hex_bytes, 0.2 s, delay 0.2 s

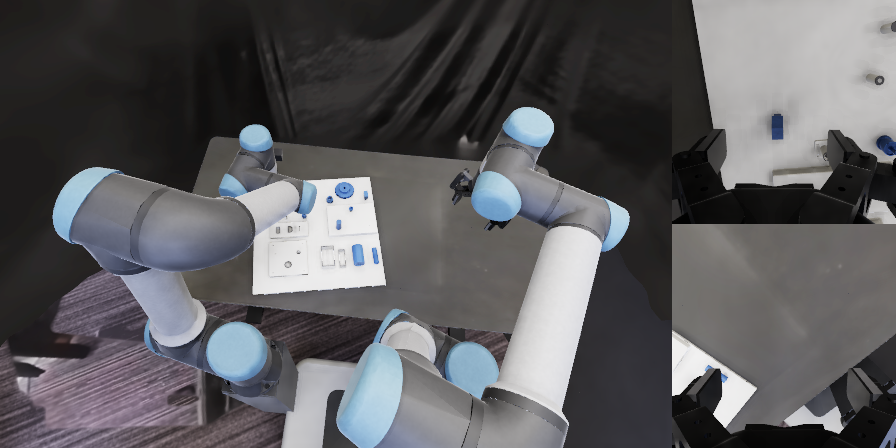R 326 774 459, -2 100 0, 67 1 -74, 85. L -185 1015 641, 0 100 0, 100 0 0, 69. Camera 1080, 1 87 48, 100 -1 0

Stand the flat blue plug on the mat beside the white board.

8008008008008008000047FB80083B8007FF7EBB13
